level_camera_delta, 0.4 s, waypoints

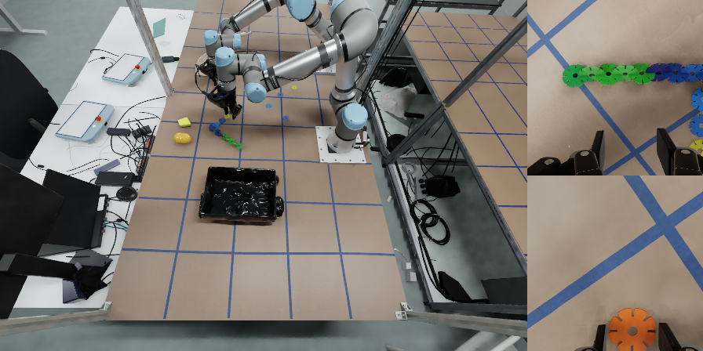R -244 998 1191, 0 100 0, -81 -1 59, 45. L -126 843 799, 0 100 0, -81 0 58, 44. Camera 1018, 4 88 48, 100 -5 0

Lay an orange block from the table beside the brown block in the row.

R499507501500500500499 L500500500500500500499
